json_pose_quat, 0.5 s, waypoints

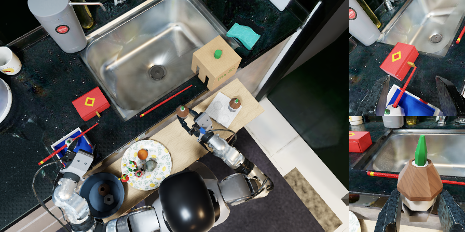R 305 -94 68, 91 41 -9, 41 -91 0, 38. L 280 242 168, 81 -47 -34, -58 -70 -42, 54. Camera 4 45 1070, 29 -10 -95, -33 -95 0
{"right": {"position": [0.305, -0.094, 0.068], "rotation": [0.143, -0.722, -0.153, -0.659], "gripper": 0.038}, "left": {"position": [0.280, 0.242, 0.168], "rotation": [0.018, 0.722, -0.388, 0.573], "gripper": 0.054}}

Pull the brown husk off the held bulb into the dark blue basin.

{"right": {"position": [0.308, 0.052, 0.103], "rotation": [0.334, -0.644, -0.357, -0.588], "gripper": 0.000}, "left": {"position": [0.272, 0.182, 0.184], "rotation": [0.288, 0.707, -0.363, 0.534]}}
